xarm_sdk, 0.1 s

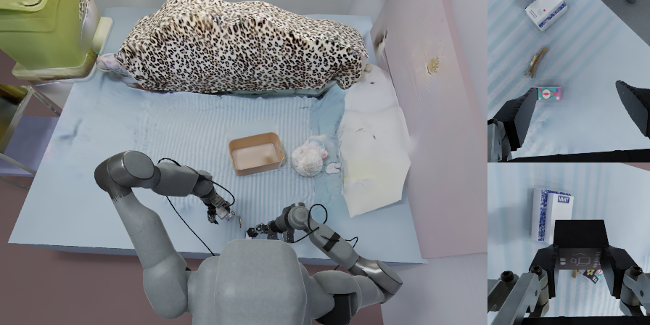R 244 -17 88, -6 62 -79, -6 78 62, 36. L 295 130 140, -22 -24 -95, -75 66 1, 71. Camera 39 33 1354, 41 1 -91, 5 -100 1
right.set_servo_cartesian([244.4, -17.1, 88.4, 141.7, -0.5, -175.3])
right.set_gripper_position(302)
left.set_servo_cartesian([295.2, 130.4, 139.9, 179.5, -19.0, -131.1])
left.set_gripper_position(597)

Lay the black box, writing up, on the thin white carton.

right.set_servo_cartesian([242.7, -6.9, 93.0, 147.8, 6.8, -160.4])
right.set_gripper_position(244)
left.set_servo_cartesian([295.0, 130.3, 139.9, 179.5, -19.0, -131.1])
left.set_gripper_position(628)
